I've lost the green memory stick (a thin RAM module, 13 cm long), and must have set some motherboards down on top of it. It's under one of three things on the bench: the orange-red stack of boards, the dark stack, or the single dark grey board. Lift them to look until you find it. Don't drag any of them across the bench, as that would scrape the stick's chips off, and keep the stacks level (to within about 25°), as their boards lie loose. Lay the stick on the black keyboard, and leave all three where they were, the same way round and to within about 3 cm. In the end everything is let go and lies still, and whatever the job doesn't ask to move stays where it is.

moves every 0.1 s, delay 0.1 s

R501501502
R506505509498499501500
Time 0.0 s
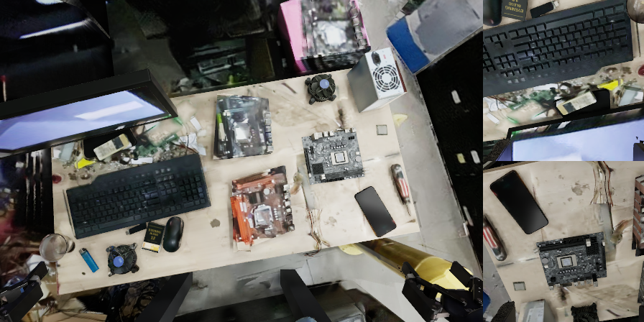C584 R586629217498588547400497502088 L401626218500587549400500501087

R511511519496499501500
R517517530493498501500
R519525539492498501500
R521535548490497502500
R519546556490496501500
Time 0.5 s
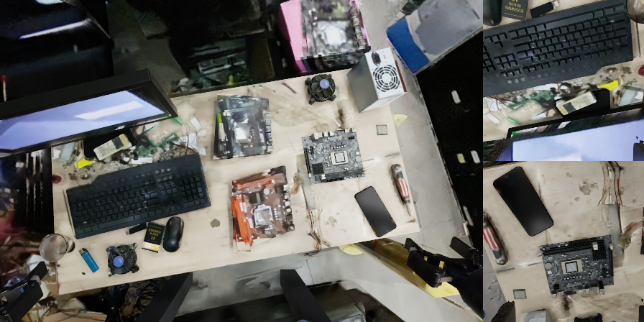C584 R593636229496592539400496500088 L401626218500587549400500501087

R515556562488495500500
R509566565488495500500
R502575566487496499500
R495583564488496498500
R488589560488495497500
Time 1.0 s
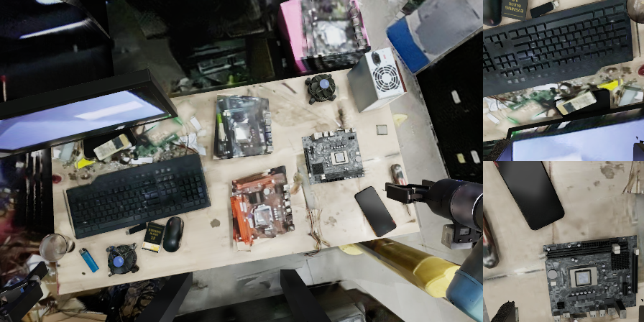C584 R597665257494598520400495494088 L401626218500587549400500501087

R483590552489495497500
R479587544490495497500
R478580535491496497500
R479568526493496497500
R483553518495497497500
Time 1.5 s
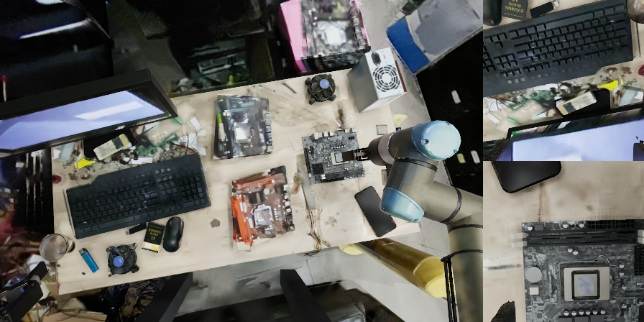C584 R589704278498600504401498487088 L401626218500587549400500501087

R489533510497498498500
R496514505
R499503502
hold
hold
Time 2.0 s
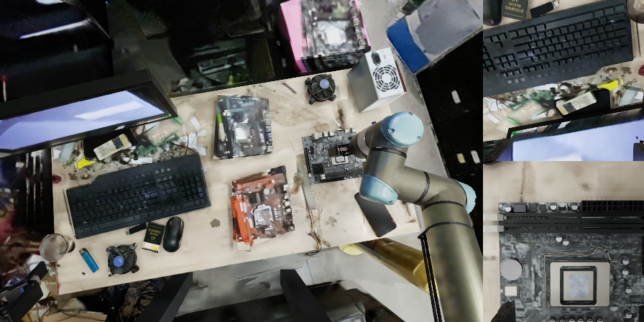C584 R585715282500600500401500485088 L401626218500587549400500501087

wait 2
R498505499500500500476
R497511498500500500476
R497515498500499500478
R497516498500499500494
R498516498
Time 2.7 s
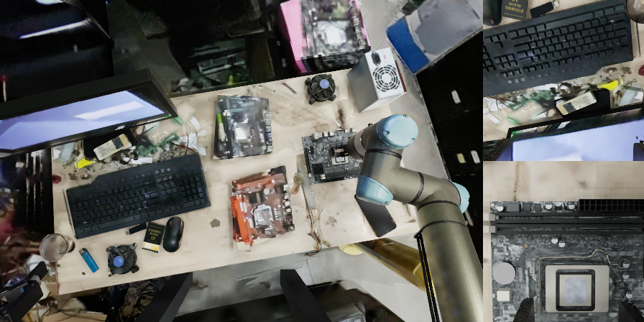C584 R584719282500600500401500484064 L401626218500587549400500501087

R498516498
R500510499
R500508500
R500508500
R500508500
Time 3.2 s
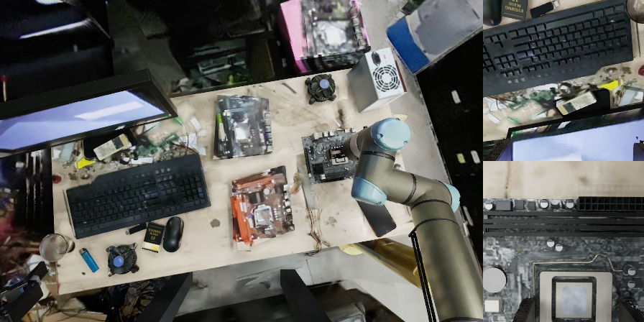C584 R584724281500600500401500484064 L401626218500587549400500501087

R500506499
R500503499500500500460
R500503499500500500460
R500502500500500500460
R500501500500500500460
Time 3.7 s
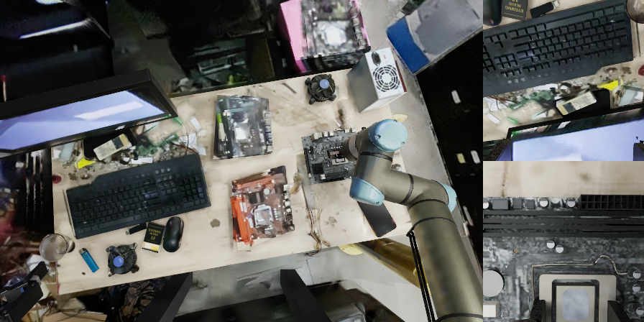C584 R584726281500600500401500484045 L401626218500587549400500501087

R500501499500500500460
R500501499500500500460
R500499499500500500460
R500497499
R500493499
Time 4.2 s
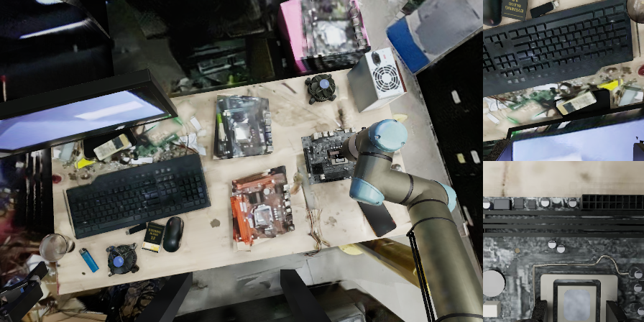C584 R584726281500600500401500484044 L401626218500587549400500501087

R500488500
R500483501
R500482501
R500482501
R500482501
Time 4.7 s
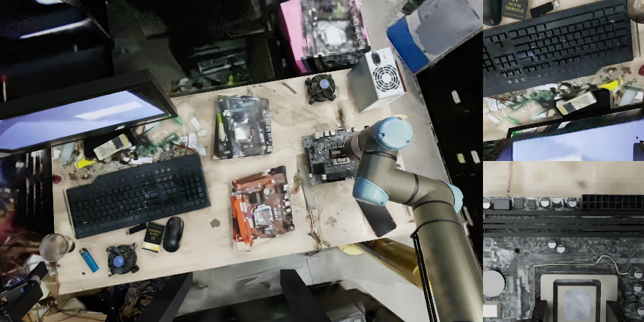C584 R584721281500600500401500484044 L401626218500587549400500501087

R500487501
R500493501
R500498501
R500498500
R500498500
hold
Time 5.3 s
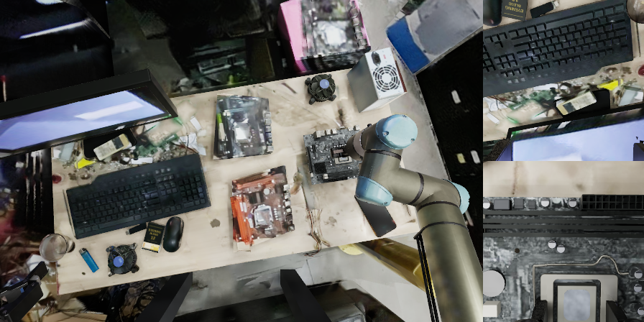C584 R584717281500600500401500484044 L401626218500587549400500501087

hold
hold
R513491494500502500490
R545469478500507501490
R583443453500515501490
R604426429500521500490
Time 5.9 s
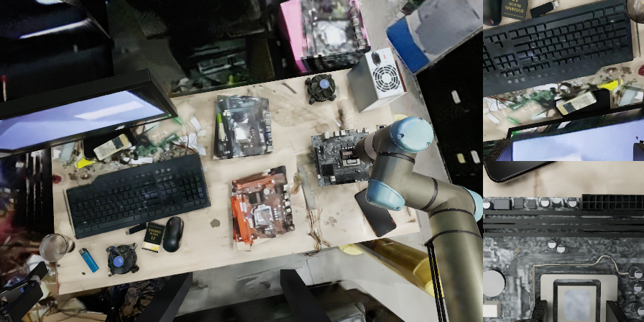C584 R593710276500600500401500489044 L401626218500587549400500501087

R600425415500522500490
R579437418500519500490
R549458440500513500490
R520482472500506500490
R505496492
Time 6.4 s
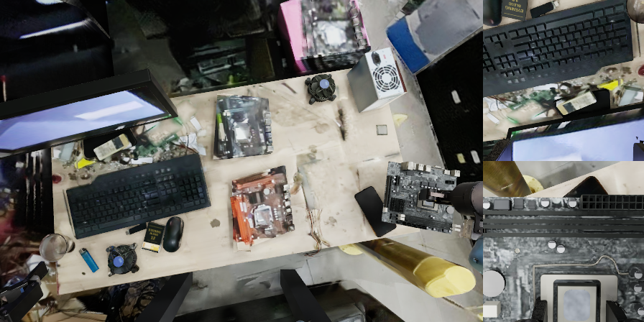C584 R629683245500600500402500517044 L401626218500587549400500501087

hold
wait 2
R493508510500498500490
R474528537500492500490
R444555568500485500490
R415578586499480500490
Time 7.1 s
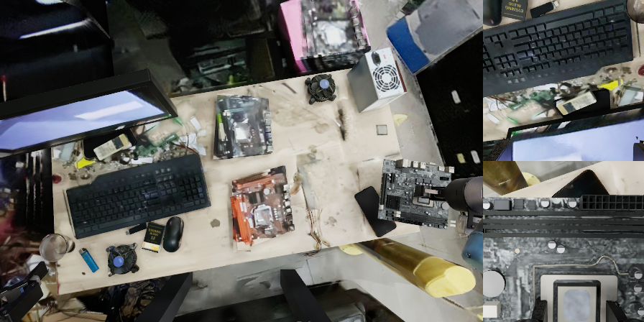C584 R624688252500600500401500512044 L401626218500587549400500501087

R438555557499486500490
R431557549500486500490
R429556541501487500490
R423559540500486500490
R464528517500494500490
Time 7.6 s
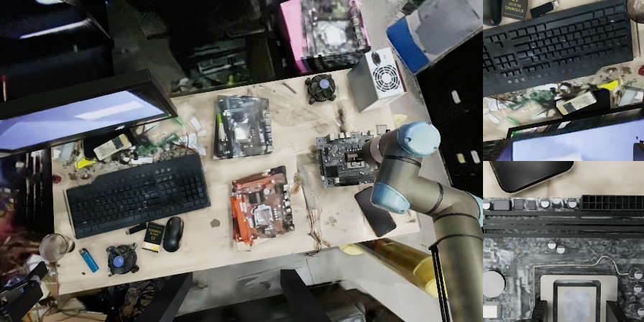C584 R589717279500600500401500487044 L401626218500587549400500501087

R492506505
R500500501
hold
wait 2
R500506500
R500512500
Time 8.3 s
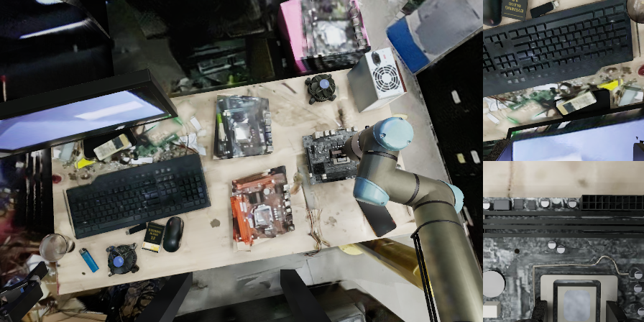C584 R584722281500600500401500483044 L401626218500587549400500501087

R500513499
R500510499
R500506499499500500520
R500505500499500500520
R500503500500500500520
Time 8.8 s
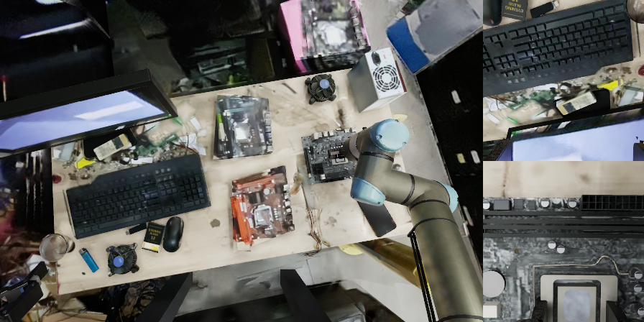C584 R584725281500600500401500483048 L401626218500587549400500501087

R500502499500500500513
R499502499
hold
R500496500
R500493499
R500487499
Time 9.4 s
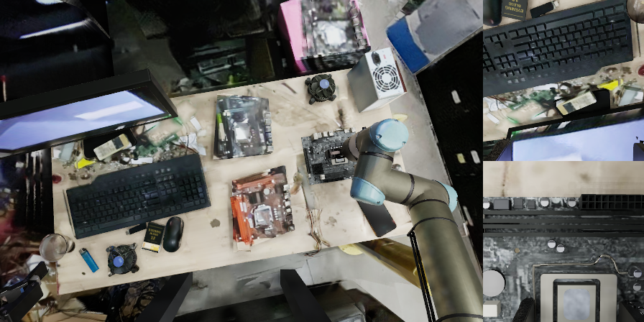C584 R584725281500600500401500484064 L401626218500587549400500501087

R500485500
R500483500
R500484500
R500483500
R500484500
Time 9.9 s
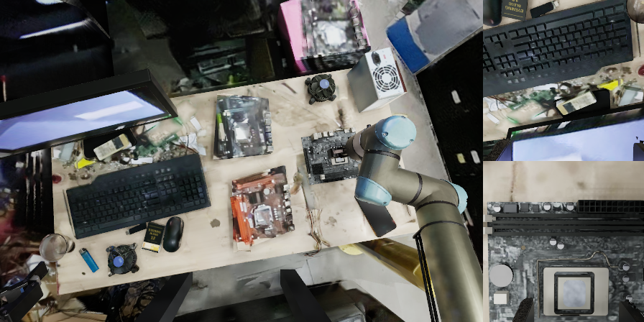C584 R584719281500600500401500484064 L401626218500587549400500501087

R500483500
R500484499
R500489500
R500495500
hold
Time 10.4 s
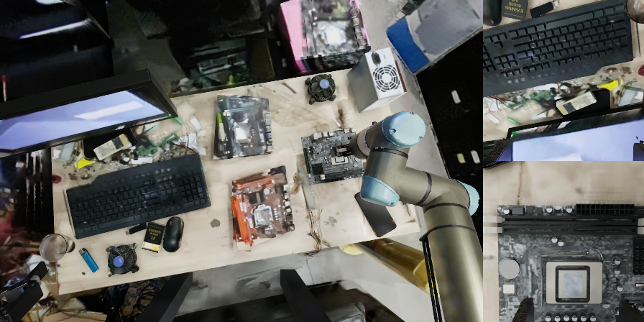C584 R584712281500600500401500484064 L401626218500587549400500501087

hold
hold
L508505505499501500500
L531521518496505500500
L564545532491511499500
L598570538486517500500
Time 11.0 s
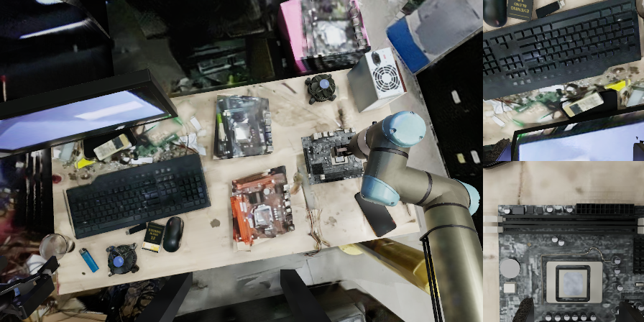C584 R584712281500600500401500484064 L408630222502588547400500504087

L623590530483520501500
L585563515488513501500
L591571500488514502500
L604586484486516504500
L591577483488515504500
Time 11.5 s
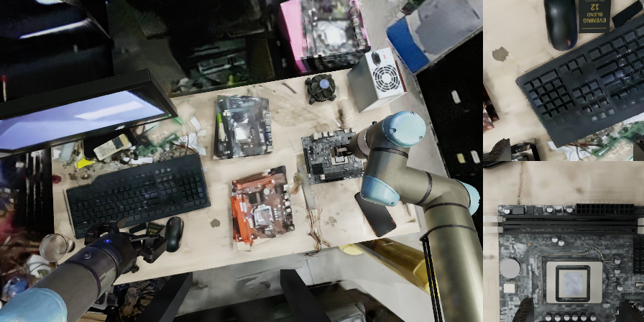C584 R584712281500600500401500484064 L452663231510596525404502529087

L579575469488513506500
L576580456489514507500
L566570461490512506500
L546558461493510505500
L536549463493508505500
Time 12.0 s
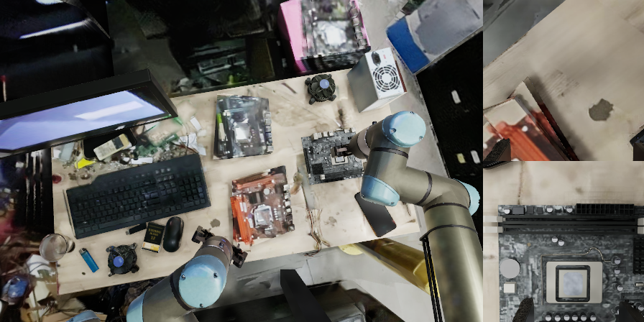C584 R584712281500600500401500484064 L488698216505600506413501549087

L535550460494509506500
L514521482497504502500
L503506495
hold
hold
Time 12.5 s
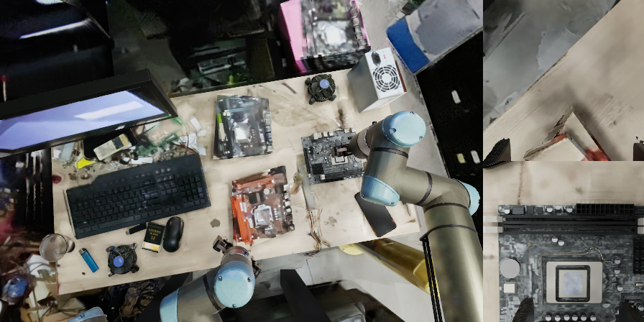C584 R584712281500600500401500484064 L498711205500600500417500556087

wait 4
R498500499
R491500499500503500500
R481500498500508500500
R472500497500512500500
R465500496500515500500
R459500494500518500500
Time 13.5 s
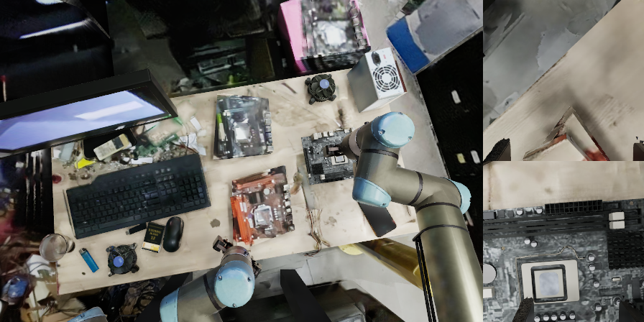C584 R577712281500600500400500494064 L498711205500600500417500556087

R454500492500520500500
R451500490500521500500
R450500489500521500500
R451500488500522500500
R454499487500521500500
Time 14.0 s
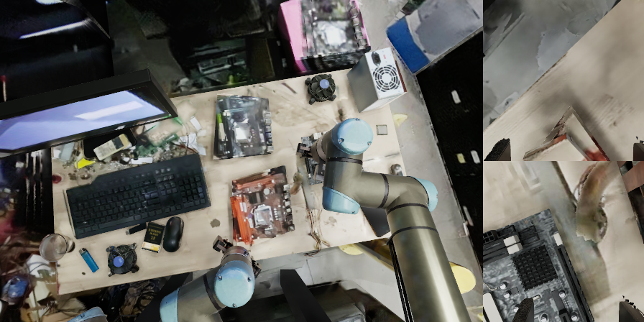C584 R555712277500600500403500526064 L498711205500600500417500556087

R458499486500519500500
R463500487500517500500
R469501488500514500500
R477501491500511500500
R486500494500507500500
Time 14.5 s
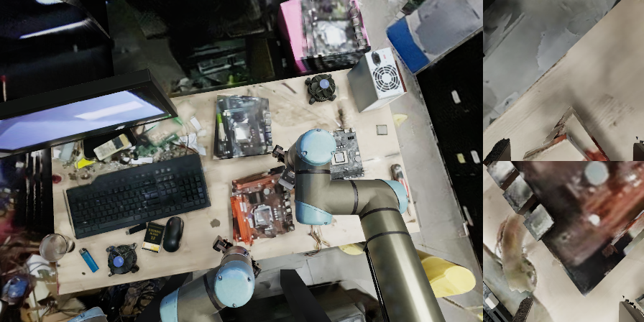C584 R538711271500600500414500551064 L498711205500600500417500556087

R494500497500503500500
hold
hold
hold
hold
R498506499 L498506500500499500476
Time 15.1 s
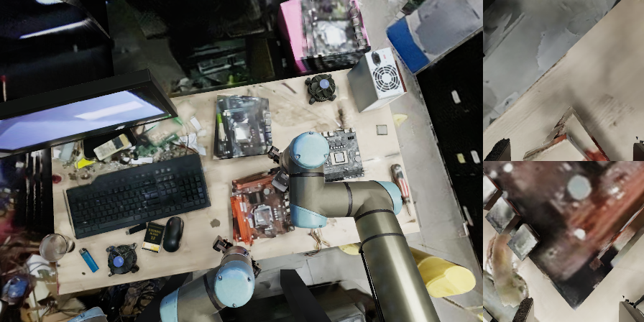C584 R535711270500600500416500554064 L498711205500600500417500556087

R497511498 L497511500500499500476
R497516498 L497516500500499500478
R498518499 L498515500500499500493
R499518500500499500500 L499516500
R499518499 L500515500
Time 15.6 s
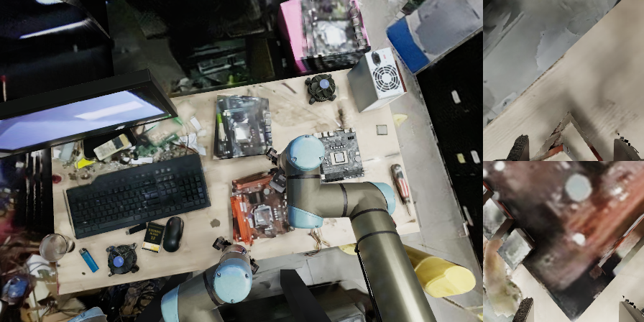C584 R534716269500600500416500554064 L497717205500600500416500555064

R500517499 L500516500
R500518499 L500516500
R500516500 L500514500
R500514500 L500512500
R500510500 L500509500
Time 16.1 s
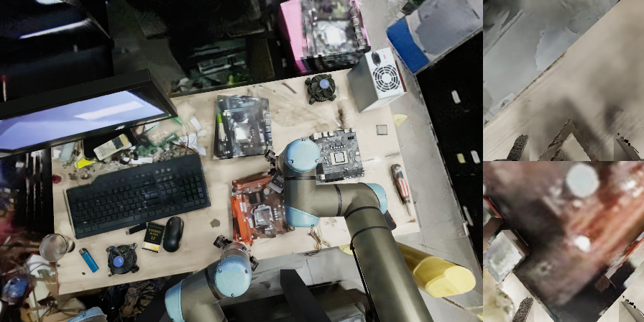C584 R534723269500600501416500554064 L497723205500600500416500554064

R500509499 L500507500
R500504499499499500460 L500502500500499500460
R500501499499499500460 L500499500500499500460
R500498500499500500460 L500496500500499500460
R500497500500500500460 L501494501500500500460
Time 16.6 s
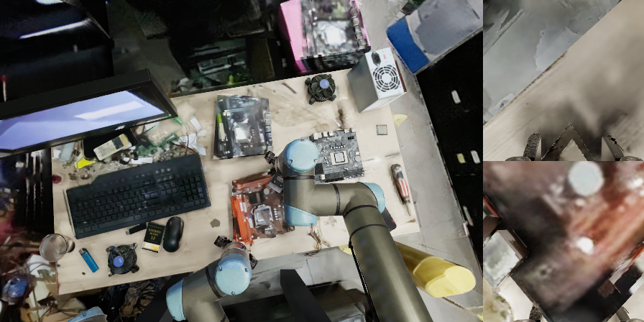C584 R534725269500600500415500553045 L497726205500600500416500554045

R500495500500500500460 L501493501500500500460
R500494500500500500460 L502493501501500500460
R500495500500500500460 L501493501501500500460
R500495500 L502493502
R500495500 L501493502
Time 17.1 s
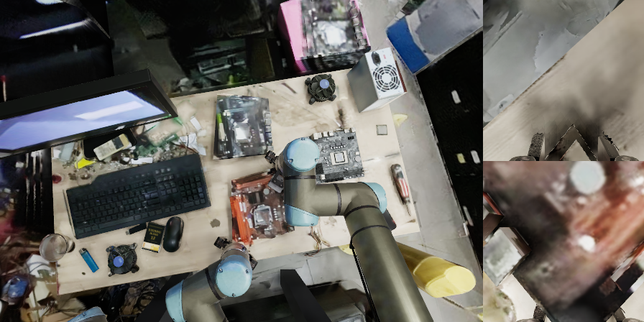C584 R534723269500600500415500553042 L496724205499600500416500554042

R500495500 L502492501
R500493500 L502491501
R500492500 L502490501
R500488500 L502486502
R500486500 L502483502
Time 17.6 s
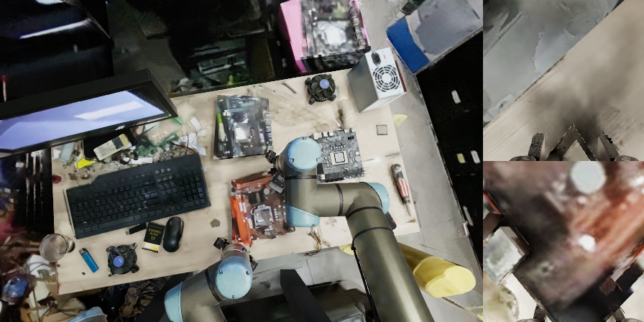C584 R534720269500600500415500553042 L496721205499600500416500554042

R500483500 L502481502
R500483499 L502481501
R500483499 L502481501
R500484500 L502481501
R500485500 L502482502
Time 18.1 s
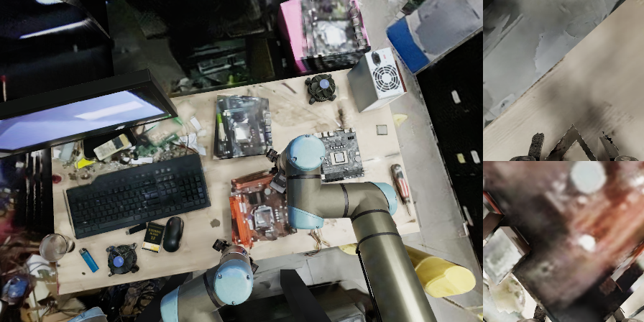C584 R534713269500600500415500553042 L496713205499600500416499554042

R500491500 L502488502
R500496500 L502494502
L502498502
L502498502
L502498502
L502498502
L502498501
L502498501
L502498501
L501498502
L501498502
L501498502
L502498501
R497499502 L499496504
R494498504 L496495506
R490496508 L492493510
